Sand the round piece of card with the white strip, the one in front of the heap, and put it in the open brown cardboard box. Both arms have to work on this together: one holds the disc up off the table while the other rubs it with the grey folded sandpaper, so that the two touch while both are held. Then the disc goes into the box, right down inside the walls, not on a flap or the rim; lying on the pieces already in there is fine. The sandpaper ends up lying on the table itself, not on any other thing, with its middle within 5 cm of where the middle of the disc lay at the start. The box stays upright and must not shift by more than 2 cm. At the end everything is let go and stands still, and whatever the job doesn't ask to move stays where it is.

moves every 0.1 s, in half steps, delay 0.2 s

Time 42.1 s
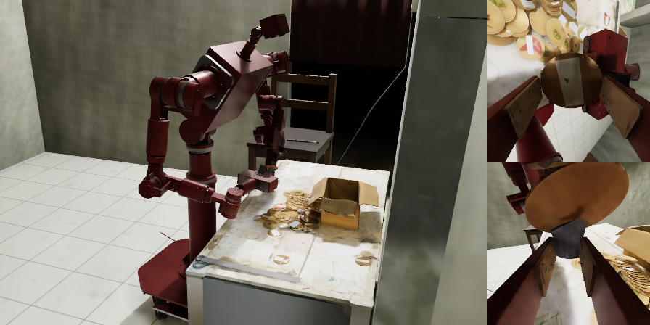C520 R528671699549508587586507450022e422657644 L527664696484577439464437431054e542657793 E500570

R506512513
R505510511
R502502504
hold
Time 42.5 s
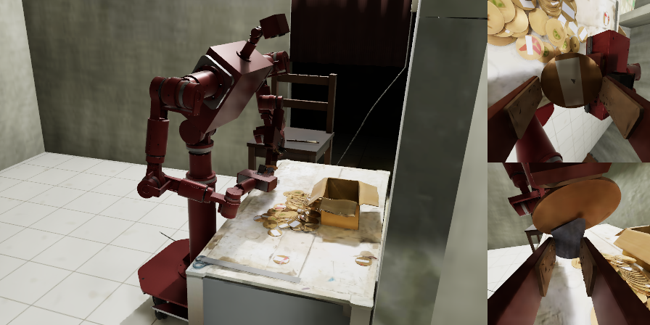C520 R528671699549507587586507450022e422657643 L527664696484577438464437431054e542657793 E500570

hold
R497492490496494493490
R496484479493488486490
R503496492495492491490
R510512511
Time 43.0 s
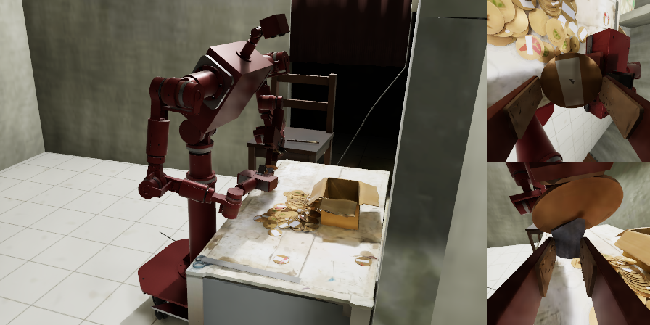C520 R528670698547508588588503453022e423658642 L527664696484577438464437431054e542657793 E500570

R510516520
R510514520
R502502504
R494488487
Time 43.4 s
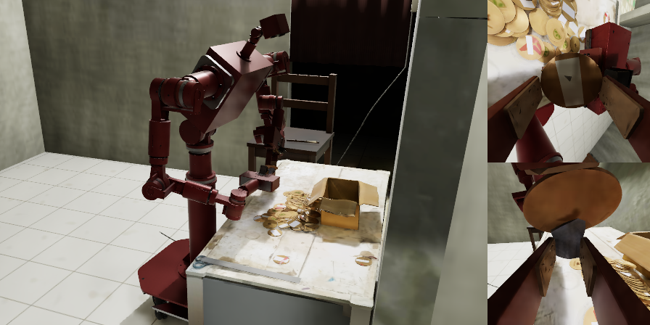C520 R529672699545507589589501455022e426658641 L527664696484577439464437431054e542657793 E500570

R489484483
R491482482
R498498496
R506512513
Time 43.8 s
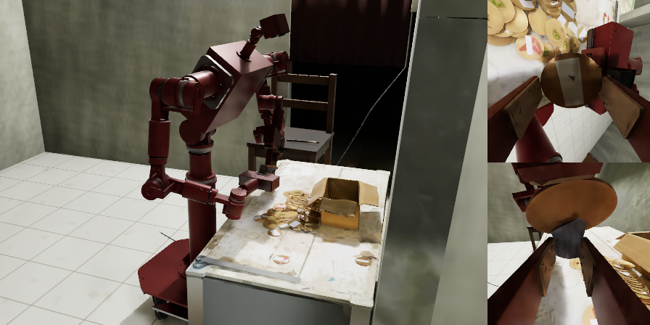C520 R529670697545508589589501455022e426658641 L527664696484577438464437431054e542657793 E500570

R508516521
R510514520
R502502504
R494488487
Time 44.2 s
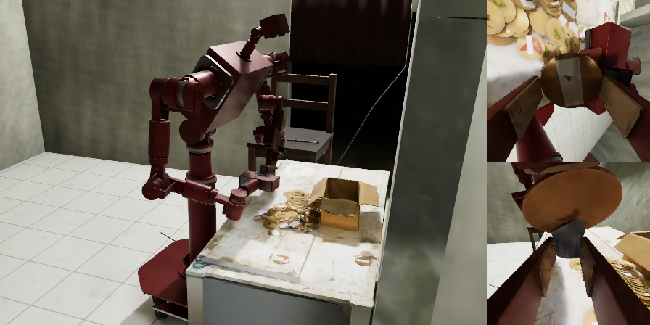C520 R529672699545507589589501454022e426658642 L527664696484577439464437431054e542657793 E500570

R490482480
R490482480
R496498497
R505512513
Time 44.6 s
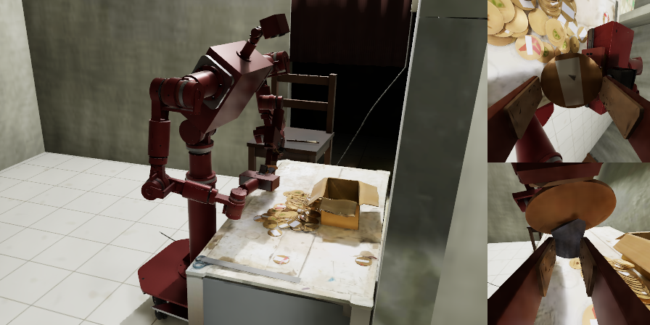C520 R529670697545508589589501455022e426658641 L527664696484577438464437431055e542657793 E500570

R506510513
R502502504
hold
hold
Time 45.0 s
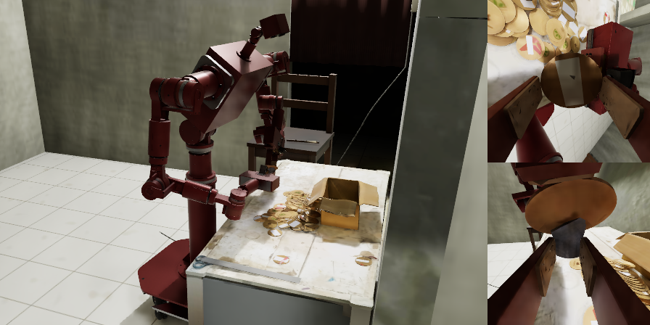C520 R529671698545507589589501454022e426658641 L527664696484577439464437431055e542657793 E500570

R495492494
R489486488
R496498497
R506512513
R510516520
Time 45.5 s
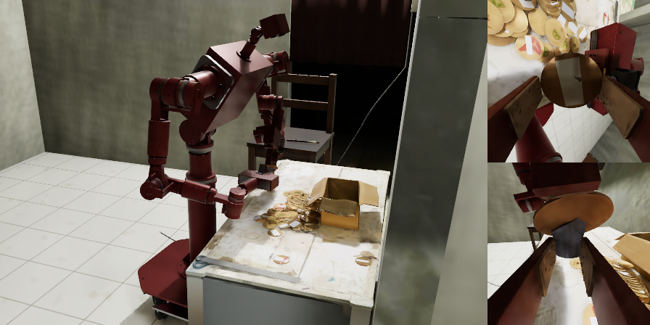C520 R528670697545508589589500455022e425658641 L527664696484577438464437431055e542657793 E500570

R510514520
R502500504
R494488487
R488484481
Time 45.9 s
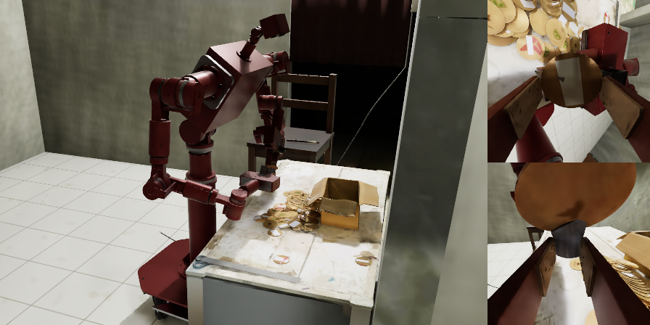C520 R530672700545507589589501454022e426658643 L527664696484577438464437431055e542657793 E500570

R490482480
R498498496
R506512513
R508516521
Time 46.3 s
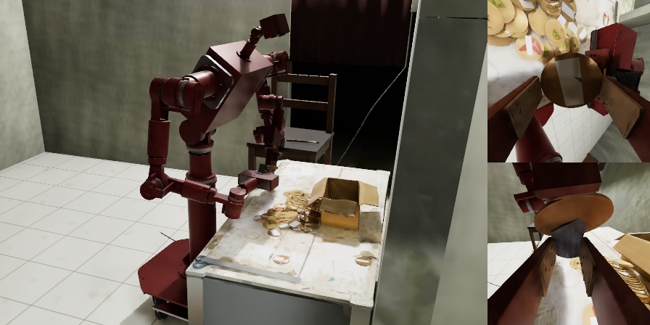C520 R528670697545508589589500455022e425658641 L527664696484577438464437431055e542657793 E500570

R509516522
R502502504
R493488486
R490482480
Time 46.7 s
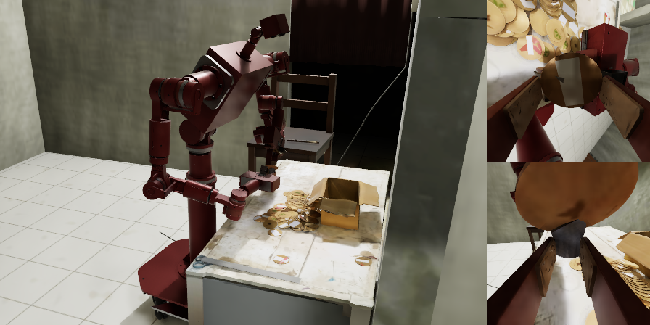C520 R530672700545507589589501454022e426658643 L527664696484577438464437431055e542657793 E500570

R491482482
R499498498
R506512513
R505508511
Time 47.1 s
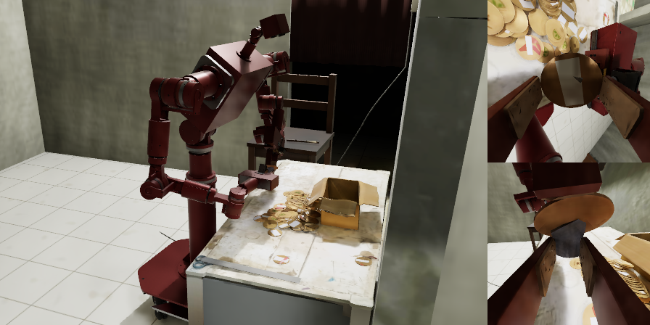C520 R528670697545508589589500455021e425658641 L527664696484577438464437431055e542657793 E500570

R502502504
hold
hold
hold
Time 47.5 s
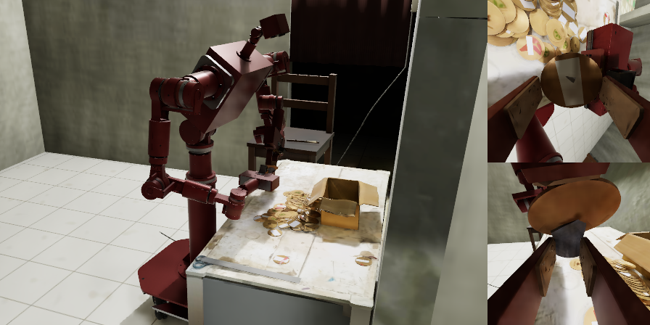C520 R529671699545507589589501454021e425658642 L528664696484577439464437431055e542657793 E500570

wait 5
R497504495 L510488506
R495506489498500501490 L520478512502498499500
R494508487495500503490 L531484504505498497500
R493512486493500504490 L536494495506496499500
R494514487491500504490 L544500489506496495500
R496516491489500505490 L542502486508496494500
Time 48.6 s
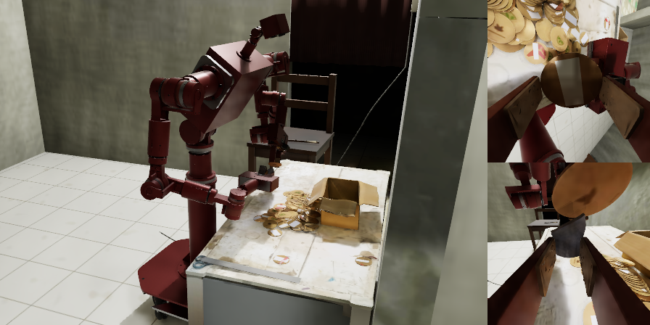C520 R528672697545509589589500455021e425658641 L533662698486579440464440429055e538657789 E500570

R497516495489500505490 L540502486510496493500
R498516496487500506490 L538502487510494493500e543484469
R498516501487500506490 L537502488510494493500e547484474
R499514503487500506490 L537502488510496493500
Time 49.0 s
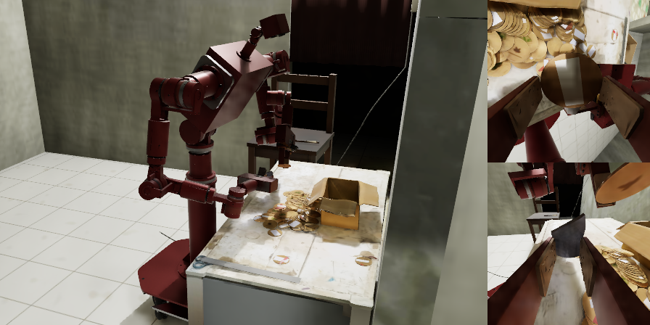C520 R527675695544518588589501455021e424658639 L542662695491583445464446424055e544655783 E500570

R500514504487500506490 L537500488509496496500
R501514506486500507490 L535500489509496496500
R501514506486500507490 L535502489508496494500e542480481
R501512506487500505490 L535502489508496494500e549478482
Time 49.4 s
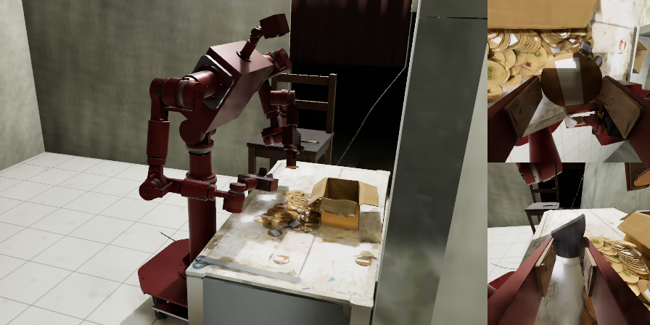C520 R527678696543528586589501455021e424658638 L549663693497587451465453419055e552651778 E500570

R502512508487500505490 L538502490510496493500
R500512509487500506490 L537502488510496493500
R502512508487500506490 L535502489508496494500
R502512508487500506490 L535500489508496494500e544474485
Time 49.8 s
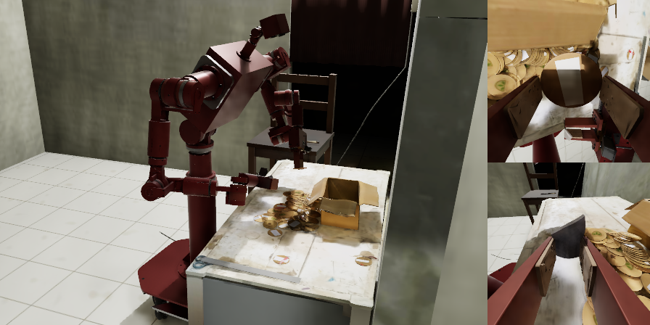C520 R527681698542539582589500455021e426659637 L557664691502590457466460415055e559647774 E500570

R502512508487500506490 L535500489508494494500e550470484
R502512508487500506490 L538502490510496493500
R501512506487500506490 L535502489510496493500
R501512506486498507490 L537502488508496494500
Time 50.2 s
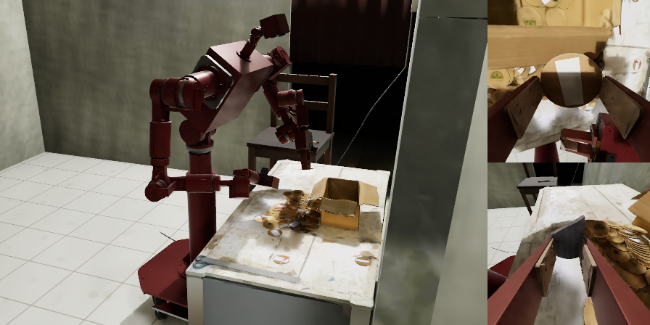C520 R527683700540548578589501454021e428659638 L564664688508593463467467411055e566642769 E500570

R502512508485498505490 L535500489509496496500e539466485
R504512507487500505490 L535500489511496495500e544462485
R502512508487500506490 L538500490510496493500
R502512508487500506490 L535502489508496494500
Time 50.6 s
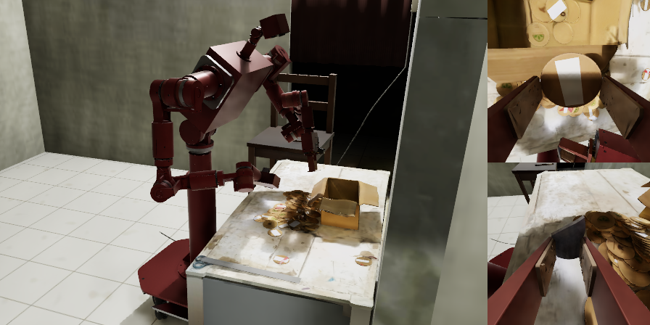C520 R528686701537558573589500455021e432660639 L571664686512595470469475408054e572637766 E500570

R502512508487500506490 L535502489508496494500
R501512506487500506490 L535500489508494494500e530462485
R501510506487500506490 L535500489508496494500e534458483
R502512508487500506490 L537500488510496493500
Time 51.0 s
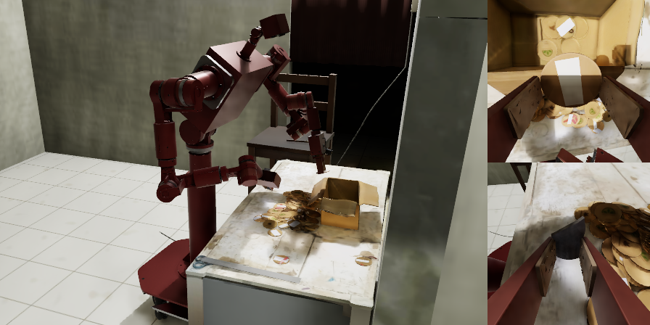C520 R528689703534566567589500455021e436660642 L579665684518596477471482406054e576631762 E500570

R502512508487500506490 L535500489510496493500
R502512508487500506490 L534500487508496494500
R503512505487500506490 L535502489509496496500e521462483
R503512505487500506490 L535502489509496496500e521458483
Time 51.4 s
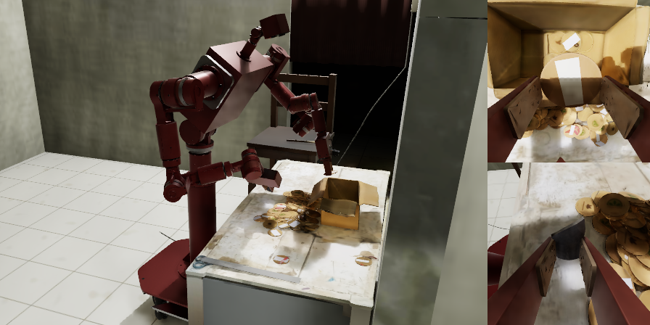C520 R528691704530574560589500455021e440660645 L587665682523596484474490404054e581624758 E500570

R504512507487500506490 L537504488508496494500
R504512507487500505490 L533508490506496495500
R502512508485500505490 L531516491504498496500
R502514508484500508490 L532522488505498497500e510478493
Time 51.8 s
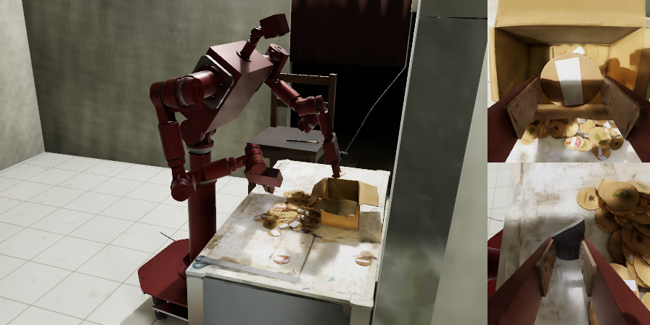C520 R529694706527580553589500455021e445660648 L594666680527596491477497403054e583617755 E500570

R504516507482500509490 L529536490e509482496
R504518509482500509490 L525544492
R505520511479500511490 L514558497
R505522511477500512490 L506566499
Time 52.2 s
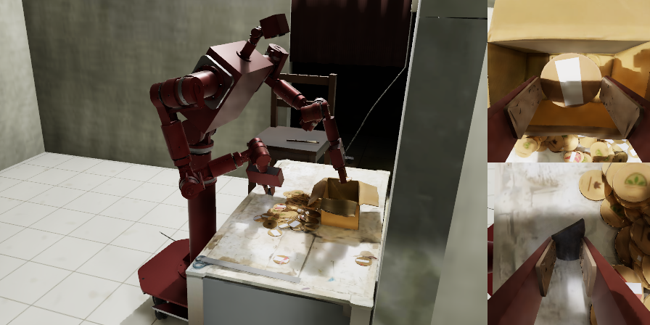C520 R529697707522588543589500455021e451659652 L600672677529596493478500403054e583614753 E500570

R505520511477500512490e555490512 L500570500
R505520511479500511490e556488510 L498570501
R507516505481498507490 L498568501e490514503
R505512506486498507490 L499566503e491510500
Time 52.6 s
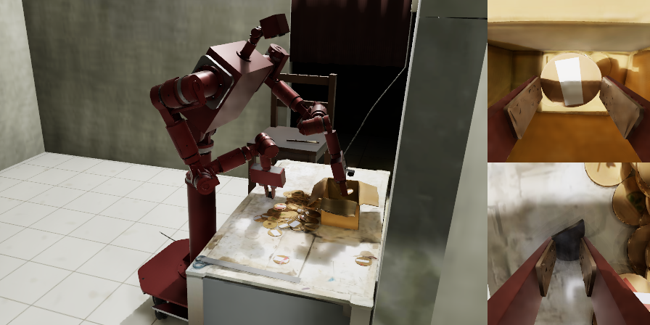C520 R530702709514595527589500454021e461657656 L602686677529596493478500402054e581618753 E500570

R503508505493500504490 L500554500
R502506504496500502490 L500542500
R501506502 L498528501
R502506504 L498520501
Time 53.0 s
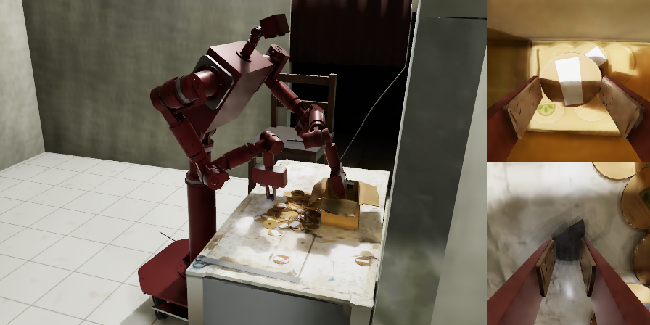C520 R531704710510598519590500455021e466655659 L602698677529596494478500402054e578621753 E500570

L500510500
hold
hold
hold
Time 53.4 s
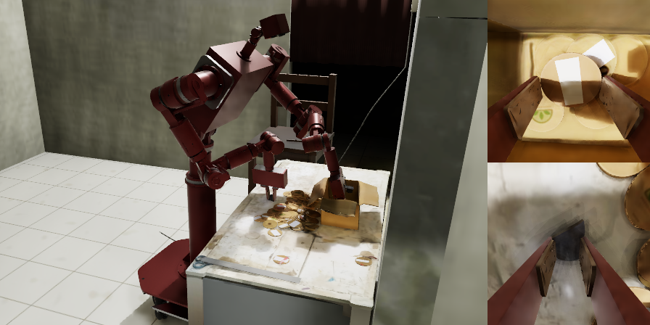C520 R531705711509598518590500456021e467655660 L602701677529596494478500402054e577622753 E500570

R499500498500500500523 L500500500499500498514
R499500498500500500523 L498500501500500500514
R500500500500500500512
hold
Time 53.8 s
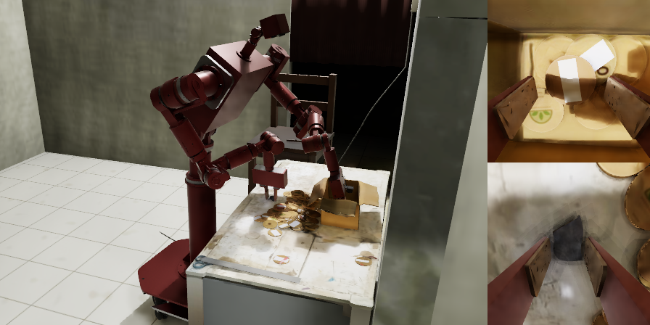C520 R531705711509598518590500455037e467655660 L602701677529595493478500402066e577622753 E500570

hold
hold
R500484500 L500478500
R500468500 L500456500
R496450491 L502424499
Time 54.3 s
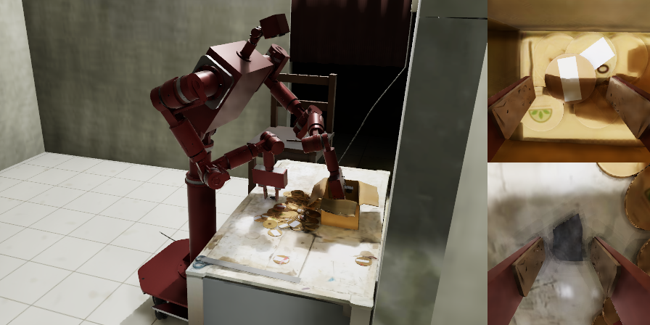C520 R531705711509598518590500456043e467655660 L601701677529596494478500403068e577622753 E500570

R492436484 L503402501
R487442475 L502398499
R484450468 L502404499
R486464471 L500426500
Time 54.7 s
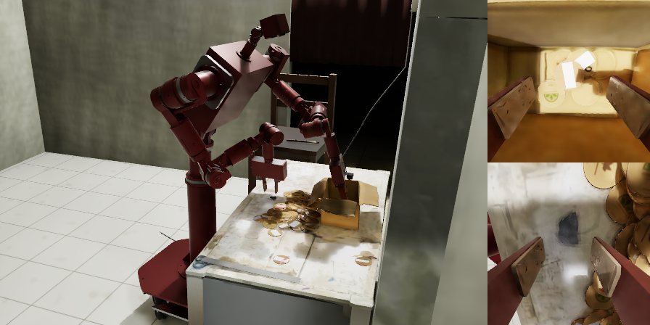C520 R529694708509598518590500456043e469655660 L601684677529596494477500403068e582617753 E500570

R490474480 L500448500
R495486489 L500476500e515476499
R498496496 L502492499e512484501
hold
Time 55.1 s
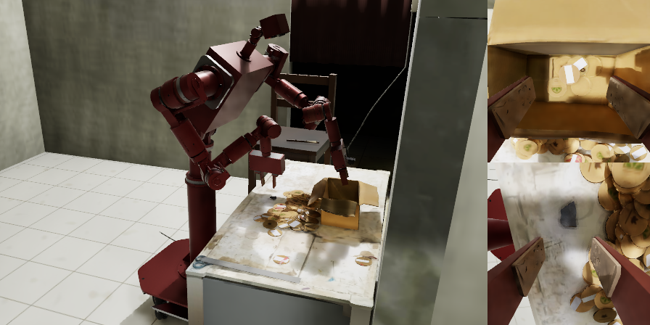C520 R527687703510598518589500455043e469655658 L601671677529596494478500403068e586611752 E500570

hold
hold
hold
hold
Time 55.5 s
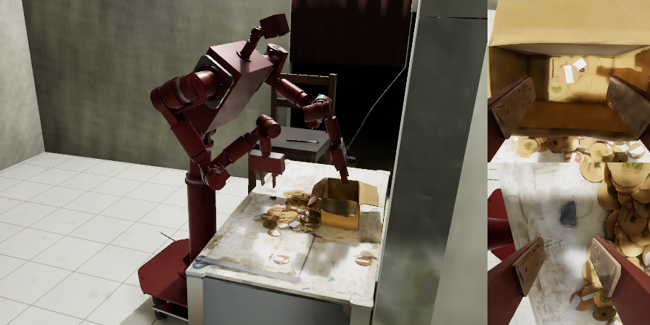C520 R527687703509598518589500455043e469655658 L601670677529596494478500403068e587609752 E500570

hold
hold
hold
hold
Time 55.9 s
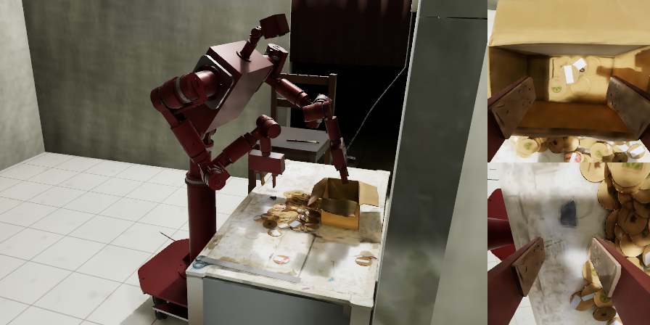C520 R527687703509598518589500455043e469655658 L601670677529596494478500403068e587609752 E500570

hold
hold
hold
hold
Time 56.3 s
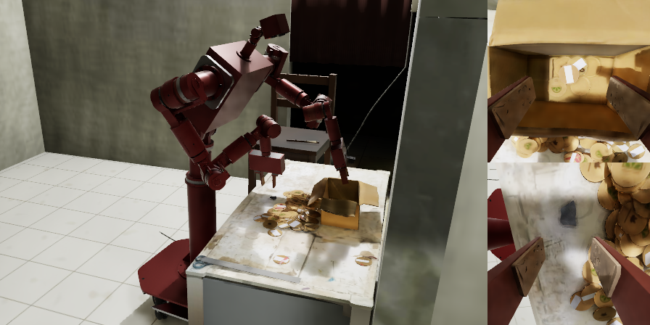C520 R527687703509598518589500455043e469655658 L601670677529596494478500403068e587609752 E500570

done
